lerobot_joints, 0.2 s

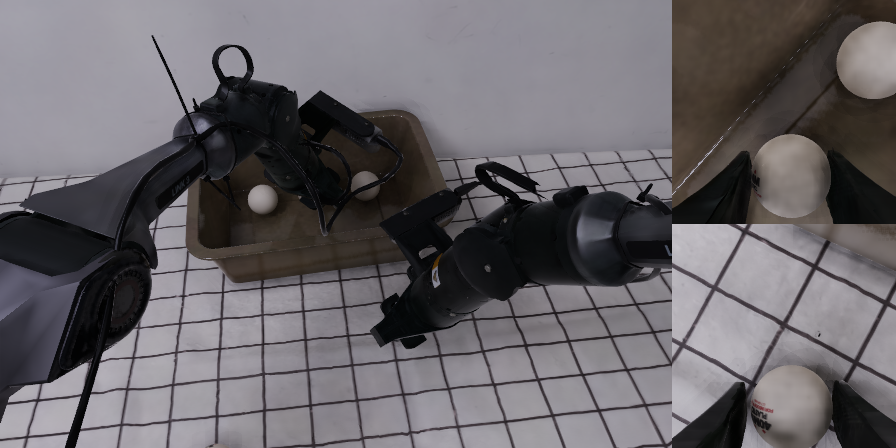R joints 33 114 -65 -2 20 2, 365 -56 23, 33 22 -92, 55 -84 0, 44. L joints -24 144 -127 -1 47 19, 561 55 40, 44 -17 -88, -63 -75 -18, 39. Camera 19 16 544, 69 1 -73, -2 -100 -4
{"right_j1.pos": 33.3, "right_j2.pos": 113.9, "right_j3.pos": -64.6, "right_j4.pos": -2.0, "right_j5.pos": 19.9, "right_j6.pos": 1.9, "right_grip.pos": 43, "left_j1.pos": -23.7, "left_j2.pos": 143.6, "left_j3.pos": -126.8, "left_j4.pos": -0.9, "left_j5.pos": 47.3, "left_j6.pos": 18.8, "left_grip.pos": 39}

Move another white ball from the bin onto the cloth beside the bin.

{"right_j1.pos": 33.7, "right_j2.pos": 114.6, "right_j3.pos": -65.4, "right_j4.pos": -1.8, "right_j5.pos": 20.1, "right_j6.pos": 1.6, "right_grip.pos": 56, "left_j1.pos": -23.1, "left_j2.pos": 129.7, "left_j3.pos": -110.6, "left_j4.pos": -1.6, "left_j5.pos": 44.2, "left_j6.pos": 16.6, "left_grip.pos": 33}
